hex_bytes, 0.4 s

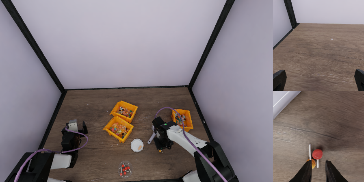R 170 839 276, 2 100 -3, 96 -2 27, 17. L -383 775 395, -26 23 94, 97 5 25, 87. Camera 873, 1 75 66, 100 -1 0

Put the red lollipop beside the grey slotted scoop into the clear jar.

8198037F18007F8800CF3800800800800800800000
